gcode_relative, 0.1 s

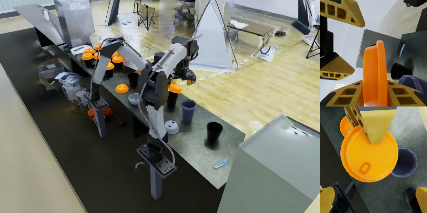R 241 -191 262, 12 27 -96, 90 -44 -1, 93. L 269 -128 220, -31 -95 -1, -28 10 -95, 20. Camera -426 -849 852, 51 60 -62, 77 -64 0

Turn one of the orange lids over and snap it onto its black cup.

T1 G91 G1 X0.2 Y-0.4 Z-1.0 A0.0 B0.0 C0.0 S94.0
T2 G91 G1 X0.0 Y0.0 Z0.0 A-0.4 B-1.0 C0.2 S17.7
